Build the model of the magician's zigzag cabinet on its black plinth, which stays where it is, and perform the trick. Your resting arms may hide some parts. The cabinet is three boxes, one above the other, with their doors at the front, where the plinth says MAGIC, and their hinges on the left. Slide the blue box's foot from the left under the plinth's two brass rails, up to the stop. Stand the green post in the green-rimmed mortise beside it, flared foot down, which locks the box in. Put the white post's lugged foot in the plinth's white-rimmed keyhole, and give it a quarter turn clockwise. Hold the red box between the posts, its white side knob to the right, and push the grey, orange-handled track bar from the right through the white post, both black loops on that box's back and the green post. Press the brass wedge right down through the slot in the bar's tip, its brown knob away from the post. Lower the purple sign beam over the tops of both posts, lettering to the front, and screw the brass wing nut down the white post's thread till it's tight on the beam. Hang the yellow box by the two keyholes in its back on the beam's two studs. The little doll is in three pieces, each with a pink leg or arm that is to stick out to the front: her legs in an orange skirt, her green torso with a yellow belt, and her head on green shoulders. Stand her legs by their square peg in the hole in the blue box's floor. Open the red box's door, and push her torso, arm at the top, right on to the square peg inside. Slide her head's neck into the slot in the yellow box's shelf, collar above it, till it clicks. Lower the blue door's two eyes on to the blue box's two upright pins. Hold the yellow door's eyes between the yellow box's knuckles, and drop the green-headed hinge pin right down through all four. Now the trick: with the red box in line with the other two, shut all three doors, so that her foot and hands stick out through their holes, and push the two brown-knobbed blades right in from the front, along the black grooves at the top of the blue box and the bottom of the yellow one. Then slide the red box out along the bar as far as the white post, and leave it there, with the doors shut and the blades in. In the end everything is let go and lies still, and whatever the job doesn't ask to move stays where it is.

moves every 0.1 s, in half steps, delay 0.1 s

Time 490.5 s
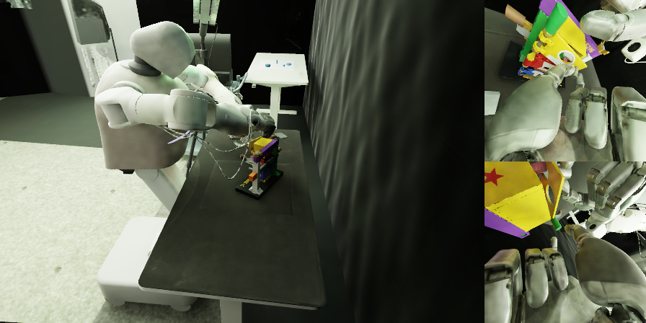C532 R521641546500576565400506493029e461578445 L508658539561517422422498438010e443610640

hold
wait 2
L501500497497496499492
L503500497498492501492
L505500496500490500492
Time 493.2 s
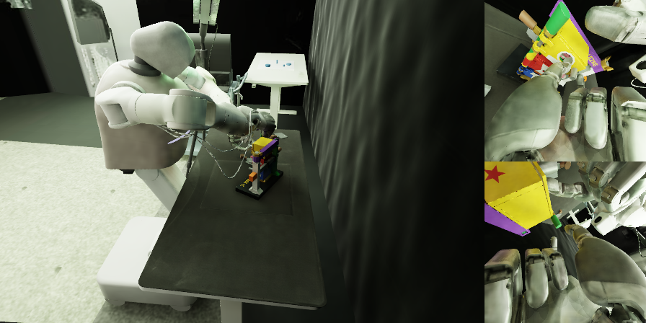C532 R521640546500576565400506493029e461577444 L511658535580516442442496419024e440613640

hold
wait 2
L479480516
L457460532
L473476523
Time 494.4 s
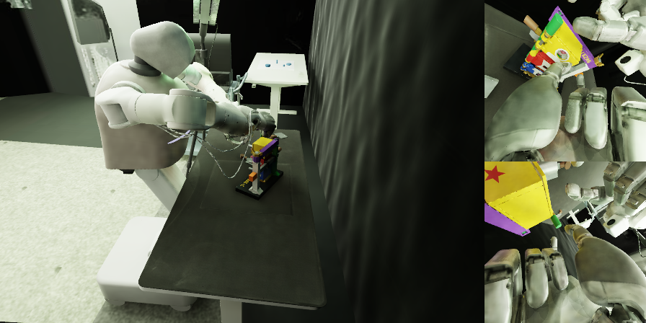C532 R521640546500576565400506493029e461577444 L506654540580517442442496419025e435608646

L482658654532494538500e471474524
L462672698535490546500e464468527
L449644697533488545500e467470523
L458584634520492531500e478478514
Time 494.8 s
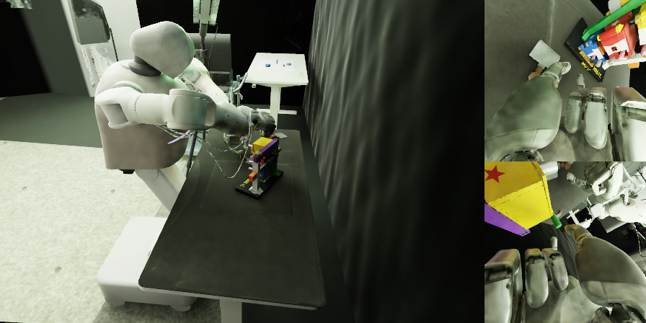C532 R521640546500576565400506493029e461577444 L499686575573551454447499415025e430604650

L481528552507496510500e492492506
L497504508
hold
hold
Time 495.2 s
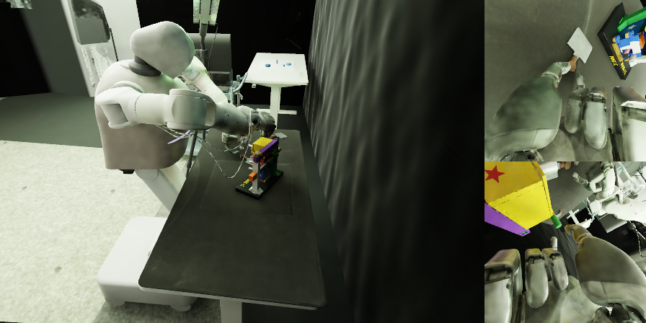C532 R521640546500576565400506493029e461577444 L495693587569560460450500414025e428602651

hold
L505510496500502500514
L512518493500504500514
L509516492500502500507
L508514492
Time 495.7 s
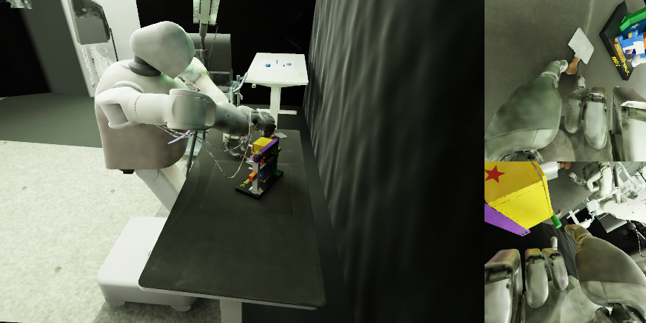C532 R521640546500576565400506493029e461577444 L497696586569560459449500414037e429604650

L510518493
L510516493
L507510495
L501504497
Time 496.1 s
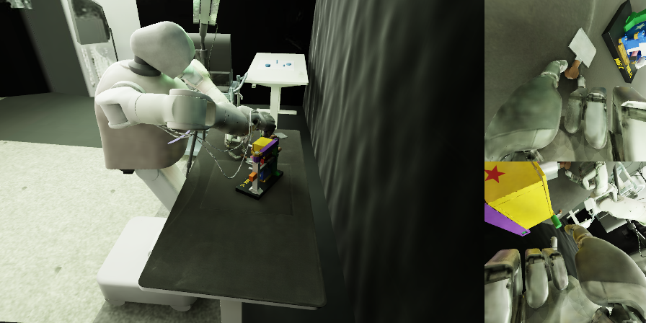C532 R521640546500576565400506493029e461577444 L499699585569560459449500414038e431606648

hold
L499506498500502500492
L499510498500502500492
L499506498498500501465
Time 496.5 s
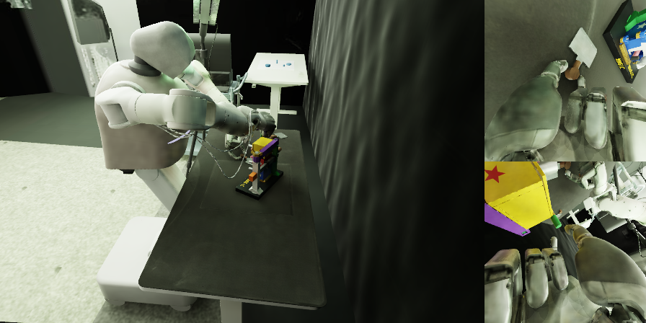C532 R521640546500576565400506493029e461577444 L499700584569560459448501414034e432607648

L499502498498500501469
L499500498500500500480e506494499
L498500501500500500480e506492499
L501500502500500500480
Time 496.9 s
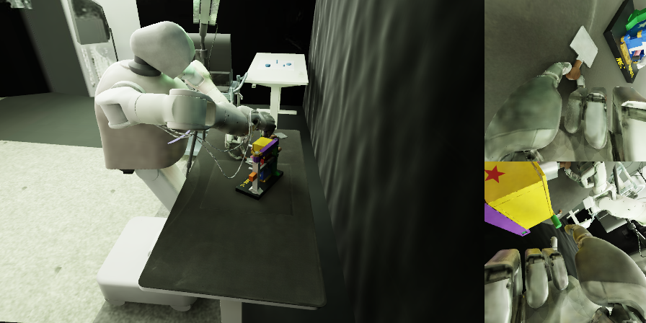C532 R521640546500576565400506493029e461577444 L499700584569560458448500414022e432606648

L500470500
L497440499
L502462504
L502492504
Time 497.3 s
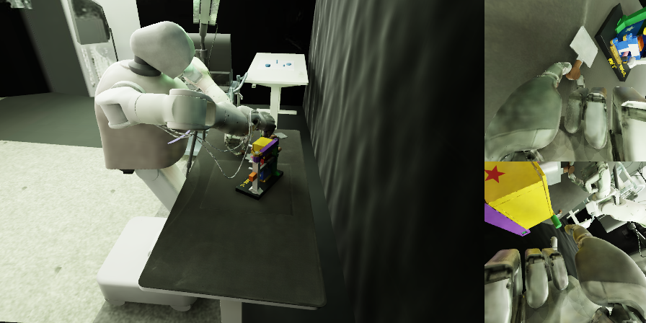C532 R521640546500576565400506493029e461577444 L499694584569560458448500415022e431603649

hold
hold
L490492463498502496490e499504498
L466468388492506492490e496518495
L448444346489506490490e490528493
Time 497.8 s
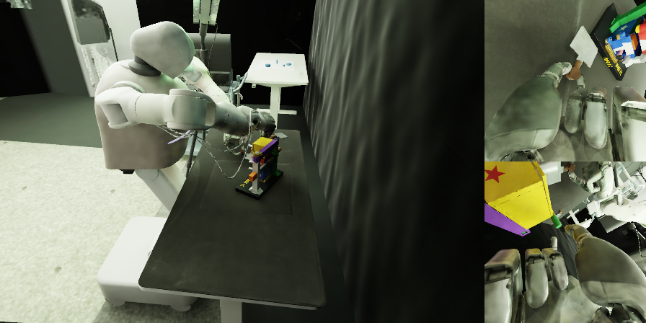C532 R521640546500576565400506493029e461577444 L497691577569557457447500415022e430603650

L452450381490502491490e491524495
L477480453e497510497
L495498493
hold
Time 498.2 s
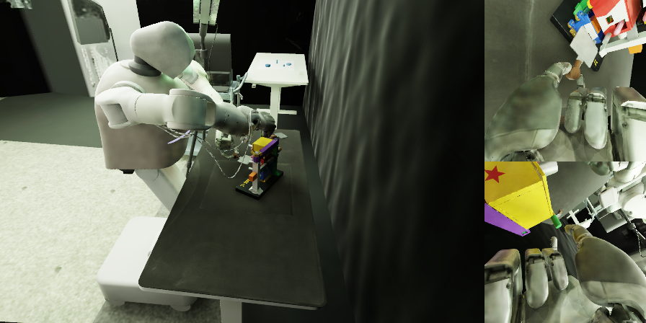C532 R521640546500576565400506493029e461577444 L490683558571552452445498416022e429607649

hold
hold
hold
hold
L504500498
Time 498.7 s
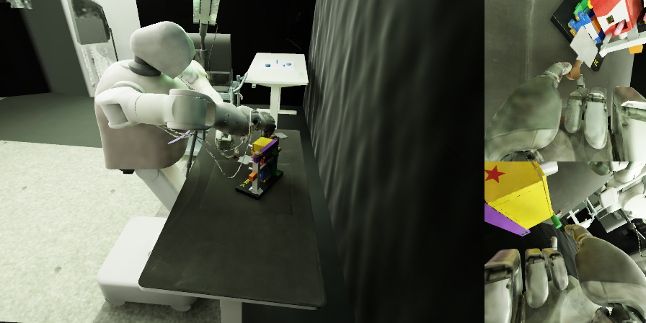C532 R521640546500576565400506493029e461577444 L490683558571552452445498416022e429607649

L505500498
L505500496
L505500496503502501490
L505500496
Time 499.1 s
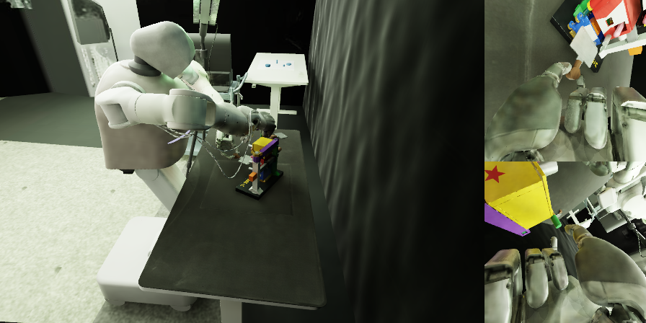C532 R521640546500576565400506493029e461577444 L491683557571552453445498416022e430608648

L505500496
L505500496
L505500496
L503500497
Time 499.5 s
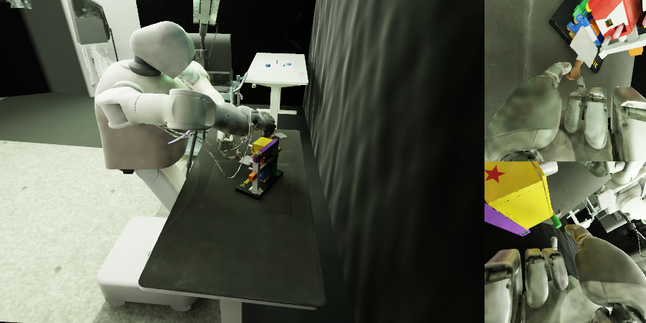C532 R521640546500576565400506493029e461577444 L492683556571552453445499416022e431608648

L503500497
L505500496
L507500495
L505500496
